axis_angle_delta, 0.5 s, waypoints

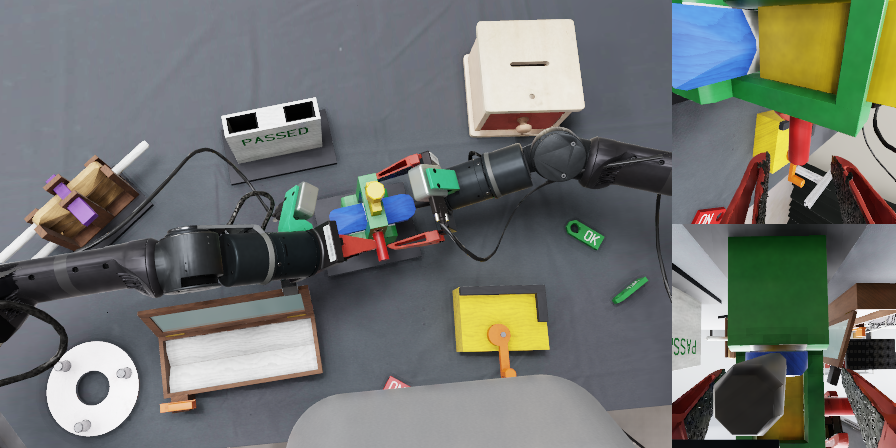R 398 -37 120, -9 90 -42, -100 -9 1, 93. L 337 18 168, 7 -82 -58, 5 -57 82, 33. Camera 211 64 921, 22 -3 -98, -12 -99 0

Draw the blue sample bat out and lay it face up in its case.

right position: 1.5 -11.8 -0.1; rotation: -0.96 -0.16 0.22 5.0; gripper: 9.4
left position: 0.0 0.0 0.0; gripper: 3.4
